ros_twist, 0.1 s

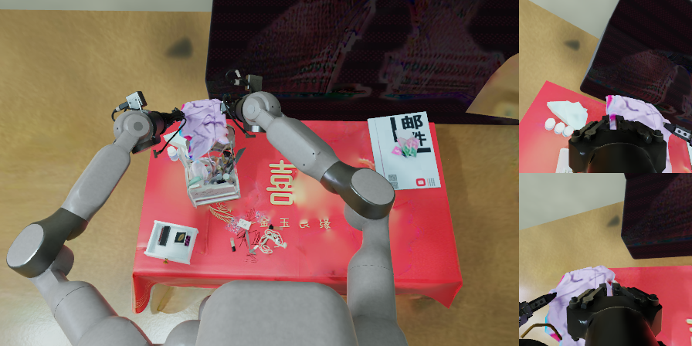R 747 128 361, 48 45 -75, 17 -89 -43, 9. L 720 257 361, 62 -21 -75, 21 -88 42, 9. Camera 63 -20 1426, 39 2 -92, 3 -100 -1

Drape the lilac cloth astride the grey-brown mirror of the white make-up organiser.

right_twist: {linear: {x: -0.013, y: 0.002, z: -0.016}, angular: {x: -0.09, y: 0.32, z: 0.01}}
right_gripper: {position: 0.000}
left_twist: {linear: {x: -0.008, y: -0.010, z: -0.017}, angular: {x: -0.14, y: 0.36, z: 0.02}}
left_gripper: {position: 0.000}
